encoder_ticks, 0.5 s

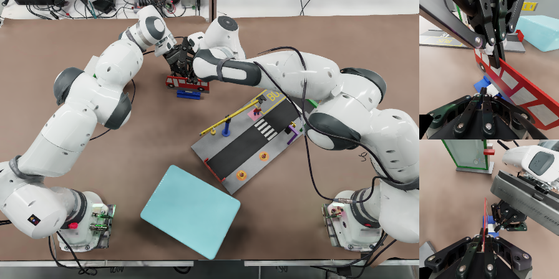R joints 50 49 -5 -74 30 139 -54, 528 111 125, 1 41 -91, 99 -12 -4, 4. L joints -38 70 32 -55 -68 86 134, 567 120 42, -53 -50 -69, -69 72 1, 0. Camera -80 21 1045, 34 1 -94, 0 -100 -1
2620,2605,1986,1211,2392,3629,1429,4,1612,2842,2414,1425,1273,3025,3575,0

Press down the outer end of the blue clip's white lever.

2621,2597,1986,1201,2392,3631,1430,0,1624,2877,2408,1462,1272,3031,3582,0
